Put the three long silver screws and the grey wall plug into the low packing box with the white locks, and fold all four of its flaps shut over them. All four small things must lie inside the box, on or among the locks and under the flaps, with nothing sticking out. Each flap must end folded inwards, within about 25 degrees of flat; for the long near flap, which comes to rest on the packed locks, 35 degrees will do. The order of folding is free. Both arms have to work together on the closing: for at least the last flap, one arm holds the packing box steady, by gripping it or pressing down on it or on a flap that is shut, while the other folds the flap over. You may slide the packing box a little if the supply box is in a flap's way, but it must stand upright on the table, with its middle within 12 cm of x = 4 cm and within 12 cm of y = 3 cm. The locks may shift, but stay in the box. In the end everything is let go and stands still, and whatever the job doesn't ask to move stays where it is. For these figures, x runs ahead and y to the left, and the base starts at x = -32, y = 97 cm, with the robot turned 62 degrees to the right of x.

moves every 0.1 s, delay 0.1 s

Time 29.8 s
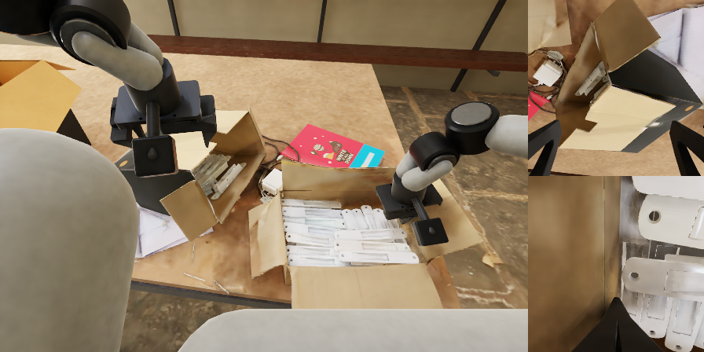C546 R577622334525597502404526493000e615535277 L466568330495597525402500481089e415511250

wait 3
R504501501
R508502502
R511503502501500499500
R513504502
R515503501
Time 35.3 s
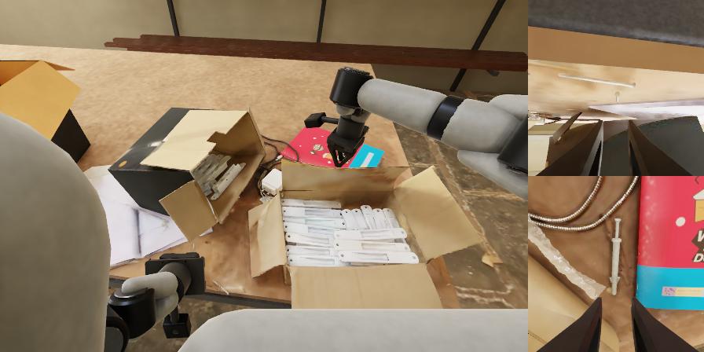C546 R550621375500600500558500582023e582548305 L461632316494568573400500492020e417528255

R501522500500504500500 L499501498
R501506502
R501499503
R502499503
R503499503
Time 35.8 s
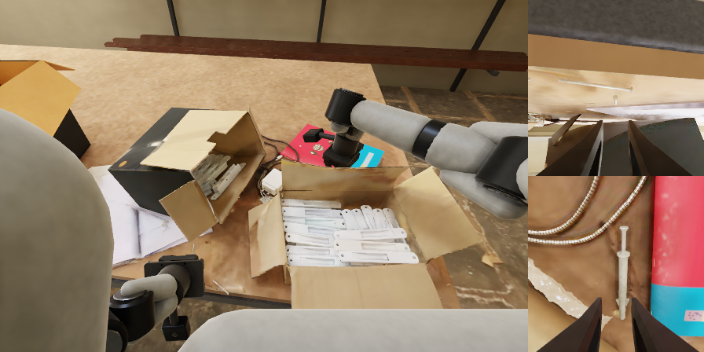C546 R549630374499600499561502579023e580556305 L460633315494568573400500492020e417529254

R502499502
R502500502
hold
hold
hold
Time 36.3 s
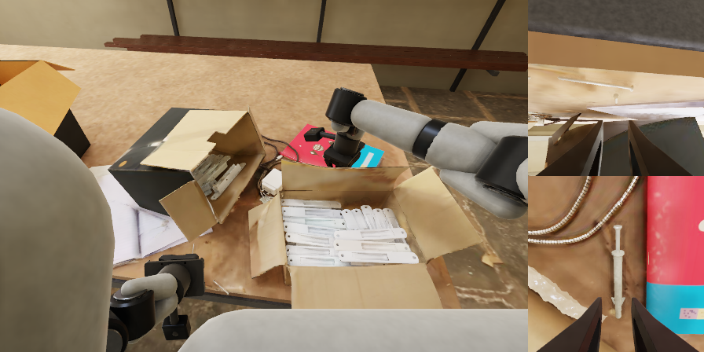C546 R550629375499600500562501579023e580556305 L461633315494568573400500492020e417529254

hold
R499509501 L499505507
R499518502500499500500 L498511514500501499500
R498522501 L499513517
R498524498 L499514514
R498516499 L502510509
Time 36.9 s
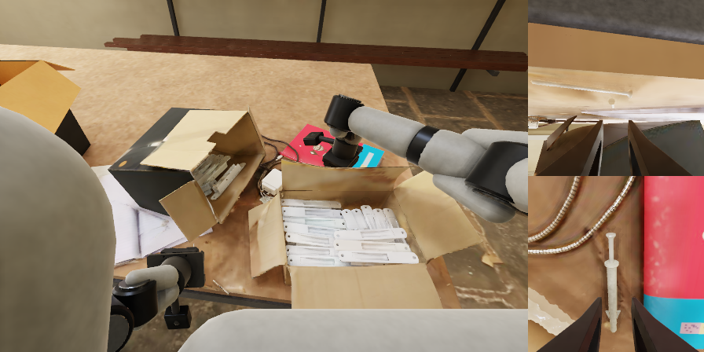C546 R551635376500600500562500579023e578558305 L459635320494567574400500492020e417531257

R498509499 L501508504
R498506499 L501509500
R499506500 L500510500
R499505499 L500507500
R499503499 L500503500
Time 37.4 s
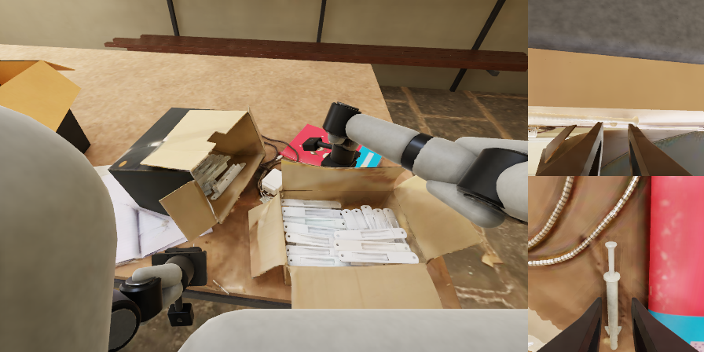C546 R550638376500600500562500579023e577561305 L460639322495568573400500493020e417534259

L500502501
L500502500
L500502500
L500502500
L500502500
L500502500
L500502500
R500501499500500500477 L500502500500500500480
R500501500500500500477 L500502500500500500480
R500500500500500500490 L501502500500501500493
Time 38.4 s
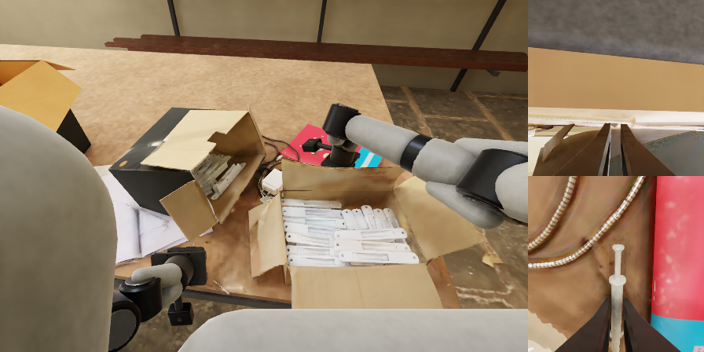C546 R550639376500600500561500579010e577561305 L459639322494567574400500492005e417534259

R500500500500500500492 L502502499
R500500500500500500492 L502502499
R500500500500500500492 L502502499
L502502499
L502502499
L502502499
L502502499
L502502499
L502502499
L502502499
L502502499
R500488500500499500492 L502491490
R500475500501498500492 L503480480
R501454501502495499492 L508465467498500500497
R502441501503493499492 L510452468499499500498
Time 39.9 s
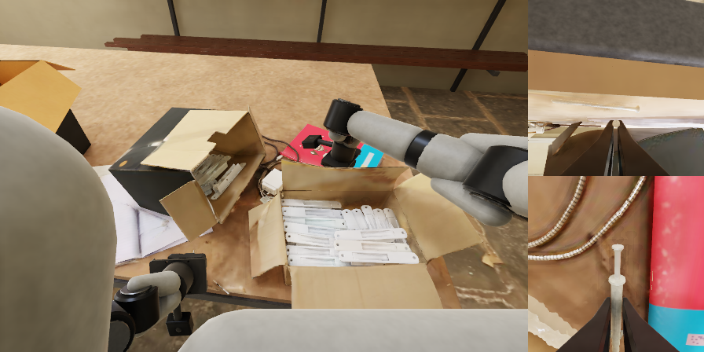C546 R550634376499600501559500580009e579558304 L462635316496569572400501494003e417531256

R504435502503492499492 L530455486496499500498
R506435501503492498492 L546464506492498501498
R505437500503492498492 L562468517491500499498
R503438500503492498492 L566473514490501498498
R503451500503494499492 L566482511488501499498
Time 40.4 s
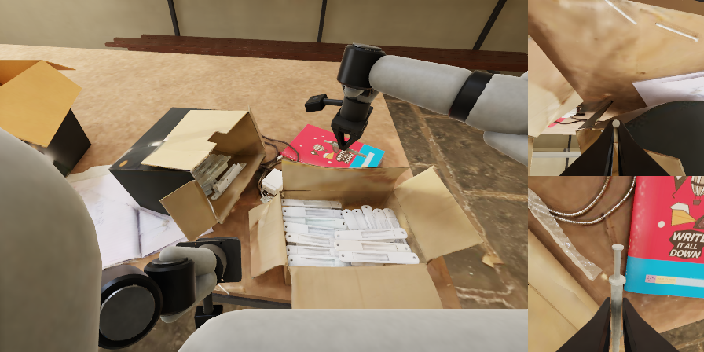C546 R550602376501600506548495588009e586539303 L481617313495578562400500492003e418524254

R502465499502496499492 L569486511487502499498
R502485498 L572488509486502498498
R502497497 L572492507485502498498e540522564
R501502497 L564499510487502499498e546518557
R501502497 L560500514491502500498
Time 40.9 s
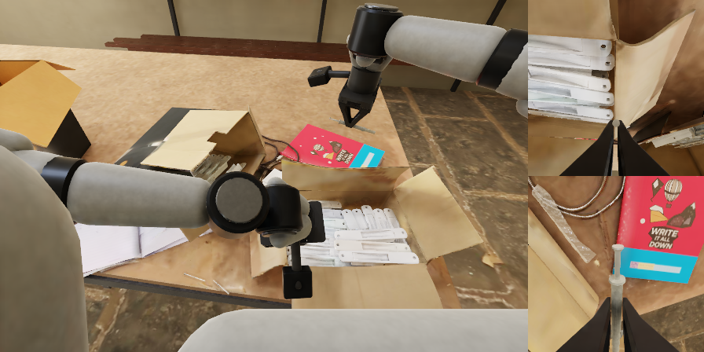C546 R550589377501600510543491590009e588529301 L514611320497591541400501492003e429537282

R501502497 L546510516495501500498
R501503497 L533523513496501500498
R502502498 L520529509497500500498e524515514
Re500494499 L516525510e520510510
Re499494499 L510513503
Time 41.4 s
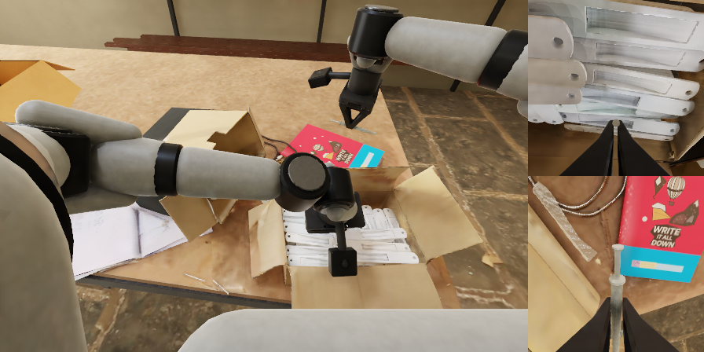C546 R550590376501600508543492590009e588529301 L532619329497594534400500492003e445546296

R500498502 L504503500
R501497503
hold
hold
hold
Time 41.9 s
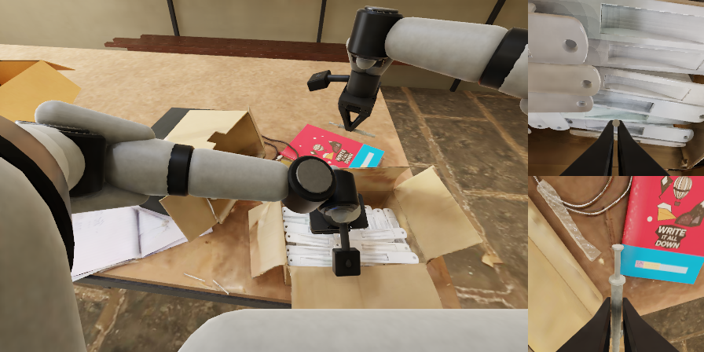C546 R550590376501600508542492590009e588528301 L534621330498594534400500493003e448547298

hold
hold
hold
R503501487501495500492 L500500500500500500521
R505501474503490499492 L500500500500500500521
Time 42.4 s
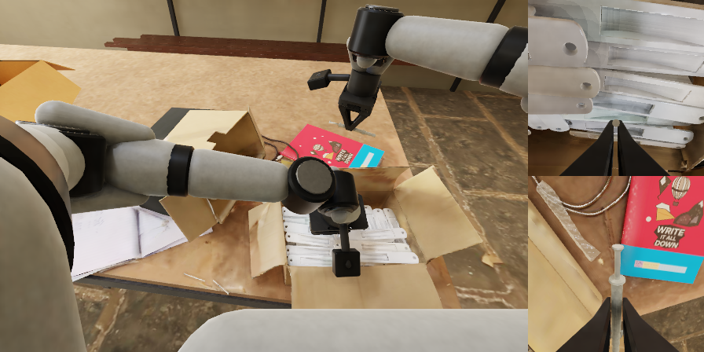C546 R550590375501600509542492591009e590528299 L533621330498594534400500492005e447546298

R511502455505484498492 L492487498500499500515
R515504442506481498492 L484475495501497501500
R519507435505480498492 L461479485503489502500
R521506437506481497492 L442489476505482504500e468470475
R518518445506483497492 L431501468505479505500e469469470
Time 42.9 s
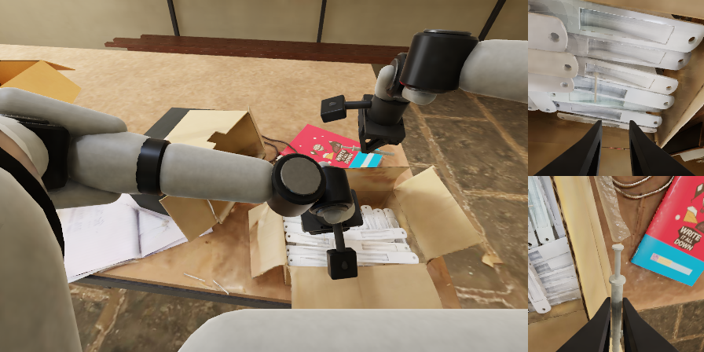C546 R554590352499598521510480597009e608525283 L525614324495593536401501483022e441540293

R515530452505485498492 L432500472506478505500
R510546472502491499492 L435498474507479504500
R505552491500497499492e500515505 L435500470506479504500
R499552502e495521518 L436503472506478504500e486480473
R494547503 L437506476506477504500e490486478
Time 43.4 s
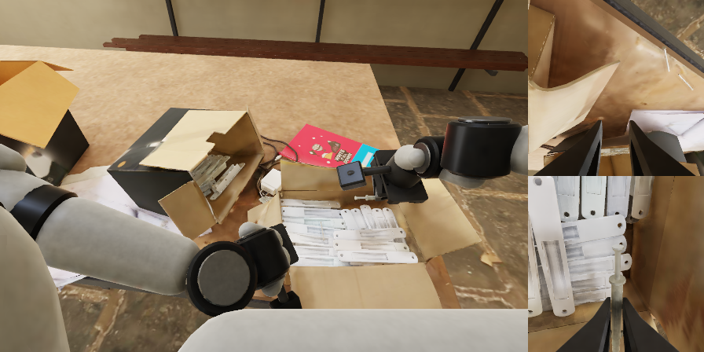C546 R561609337499597526493474596009e616525270 L491617305474589537415497447022e429531279

R493534505 L448518493507476504500
R496529502 L456532505507475504500
R496516499 L471537507504480504500
R497506498 L484532507503485502500
R497502498 L496516507502493500500
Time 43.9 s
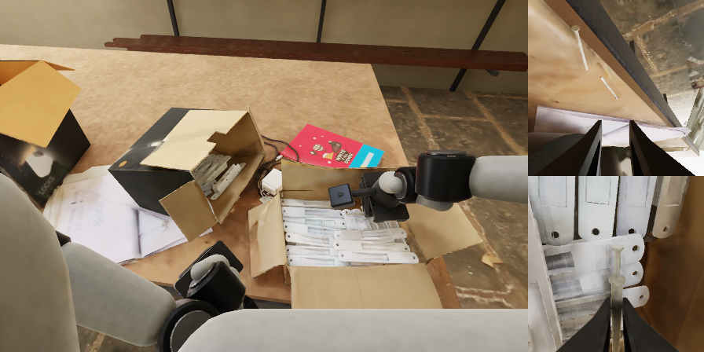C546 R560622339498597526492474596009e615533275 L468629303453582532443499418022e428536278

R497501499 L500506501
R497501499
R497501499
R498500499
hold
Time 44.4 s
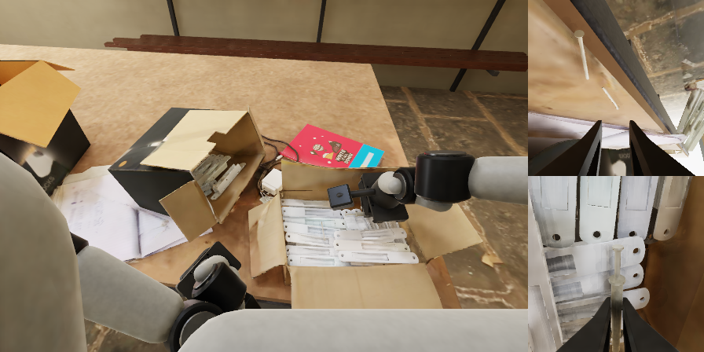C546 R559622339498597526492474596009e615534275 L467632304452582531447500415022e429540280

hold
hold
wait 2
R500501500500500500516 L495507503
R500500500500500500516 L491513505500499500500
R500500500500500500513 L487516505
